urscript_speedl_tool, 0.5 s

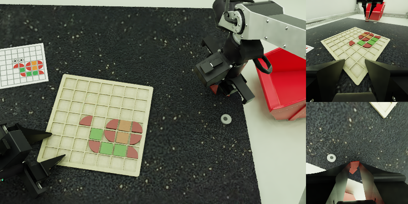R 212 654 372, 0 100 1, -49 -1 87, 23. L -142 676 223, 64 58 51, 59 5 -80, 53. Camera 691, 9 89 44, 100 -10 0

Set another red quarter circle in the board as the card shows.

speedl(in_tool([0.117, 0.026, -0.015, -0.03, 0.01, 0.22]), a=5) # right
rq_move(209) # right
speedl(in_tool([0.000, 0.000, 0.000, 0.00, 0.00, 0.00]), a=5) # left
rq_move(103) # left
